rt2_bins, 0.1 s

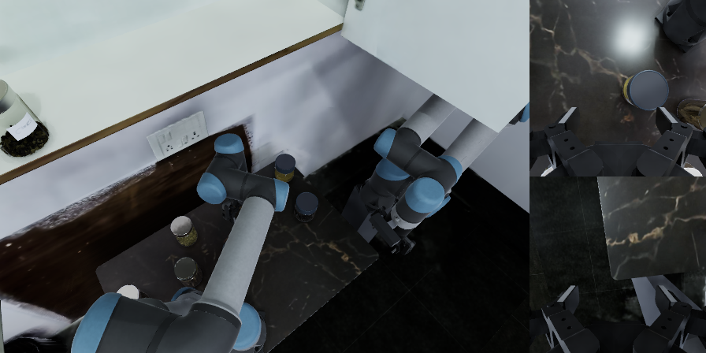R -134 -109 238, 1 1 -100, 97 -25 0, 85. L 239 154 232, -26 11 -96, -1 99 12, 85. Camera -127 409 1151, 39 -37 -84, -69 -72 0

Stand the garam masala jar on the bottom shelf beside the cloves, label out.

0 128 128 128 128 128 128 0 130 130 118 132 138 111 0
